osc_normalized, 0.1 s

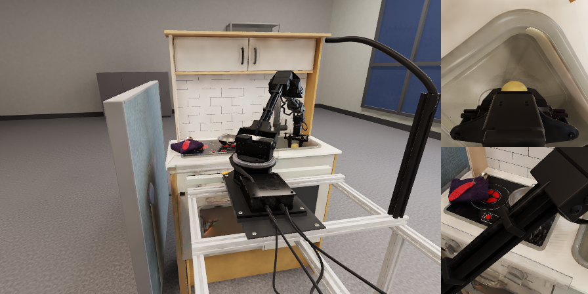R 349 -292 39, -1 1 -100, -55 -83 0, 34. Camera -529 160 364, 94 -13 -33, -14 -99 -1

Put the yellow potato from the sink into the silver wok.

[-0.005, 0.005, 0.034, 0.004, 0.005, 0.000, 0.01]
